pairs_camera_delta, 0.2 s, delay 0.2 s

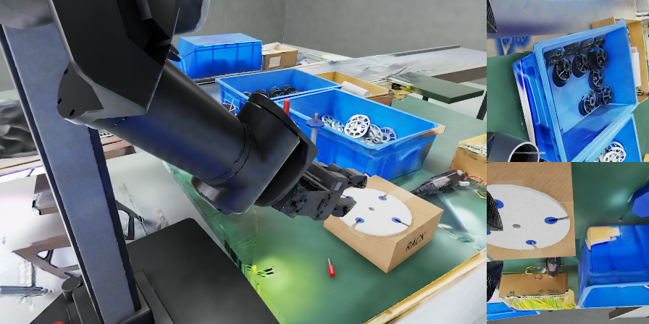R 217 61 631, 69 11 72, 40 -88 -26, 30. L -217 -362 1147, 77 43 48, 22 52 -82, 92. Camera 523, 0 -86 -50

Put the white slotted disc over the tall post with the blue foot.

R: position x=-21 y=+36 z=+4 rotation rx=+7.1 ry=+8.8 rz=-10.7 grip=-8
